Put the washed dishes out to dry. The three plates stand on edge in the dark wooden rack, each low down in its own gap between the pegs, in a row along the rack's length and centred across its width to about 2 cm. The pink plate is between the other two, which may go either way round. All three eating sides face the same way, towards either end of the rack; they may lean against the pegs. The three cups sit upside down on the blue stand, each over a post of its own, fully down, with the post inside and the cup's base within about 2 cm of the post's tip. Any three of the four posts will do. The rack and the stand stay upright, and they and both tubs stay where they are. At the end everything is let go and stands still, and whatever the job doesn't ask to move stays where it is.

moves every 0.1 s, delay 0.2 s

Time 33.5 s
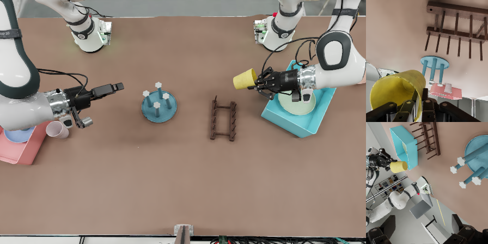C570 R443670347577539551444579525086e368601420 L560694361416552514497520402006e624589448

R538505500508500483500 L444482491506485521494
R538504499508500483500 L445483491505485520494
R538504498507500484500 L446484490504486519494
R538504498507499484500 L447484489504486519494
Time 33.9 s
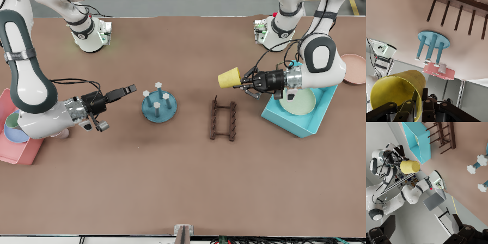C570 R454674348581523554455583532086e370606414 L544691360406534505506530405006e622589446

R539503498506499485500 L447484489504486518494
R539503497506499485500 L447485488503486518494
R539503497506500485500 L448486488503486517494
R538501498506500486500 L450486488503487515494
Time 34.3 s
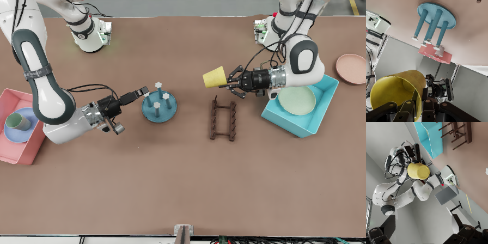C570 R465677349583508555466585539086e372612408 L529687358402518495512539409006e619590443

R534500498505500487500 L455487488502488513494
R530498498504500489500 L461487487501489511494
R525497497503501491500 L466486485500491510494
R520495496502501492500 L472487484499492508494
